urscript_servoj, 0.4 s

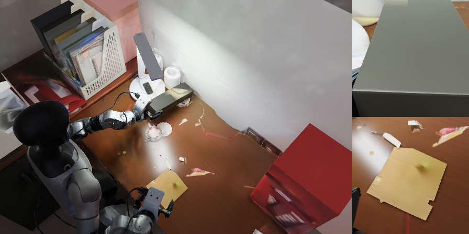R joints 28 -38 -70 -47 34 69 69, 160 -277 185, 74 34 -58, 38 -92 -6, 82. L joints -42 13 -27 8 -38 34 40, 435 52 96, 93 -1 -36, -2 -100 -2, 69. Camera -19 -541 1154, 38 39 -84, 71 -70 0
servoj([0.4885, -0.6595, -1.2269, -0.8153, 0.5999, 1.1974, 1.2035]) # right
rq_move(0) # right
servoj([-0.7347, 0.2332, -0.4649, 0.1416, -0.6627, 0.5924, 0.6999]) # left
rq_move(40) # left

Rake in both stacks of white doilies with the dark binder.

servoj([-0.8721, 0.2078, -0.4050, 0.2592, -0.7294, 0.6832, 0.6856]) # left
rq_move(71) # left
